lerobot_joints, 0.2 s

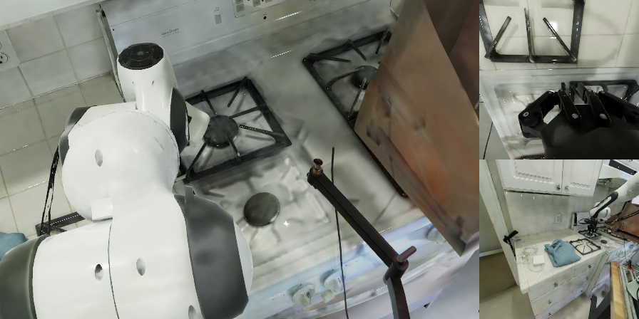R joints -31 18 -16 -118 4 138 74, 440 408 75, 5 -1 -100, 53 85 2, 29. Camera 19 -39 1013, 46 31 -83, 56 -83 0
{"j1.pos": -31.0, "j2.pos": 18.0, "j3.pos": -15.9, "j4.pos": -117.8, "j5.pos": 3.6, "j6.pos": 137.7, "j7.pos": 74.0, "grip.pos": 34}

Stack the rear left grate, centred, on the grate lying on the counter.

{"j1.pos": -35.0, "j2.pos": 24.2, "j3.pos": -15.0, "j4.pos": -108.3, "j5.pos": 7.6, "j6.pos": 132.8, "j7.pos": 68.0, "grip.pos": 34}
